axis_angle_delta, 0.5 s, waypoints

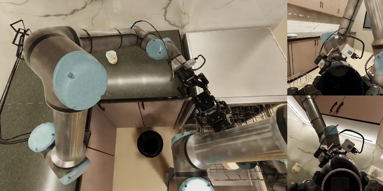R 369 -274 1030, 60 75 29, 58 -66 48, 74. L 375 -266 1035, -60 -75 -27, -79 60 9, 76. Camera 33 -155 1662, 40 21 -89, 33 -94 -7

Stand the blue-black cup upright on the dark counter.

right position: 0.0 0.0 0.0; rotation: 0.65 0.76 -0.05 0.1; gripper: 8.8
left position: 0.1 0.0 0.0; rotation: 0.88 -0.46 -0.15 0.1; gripper: 3.6
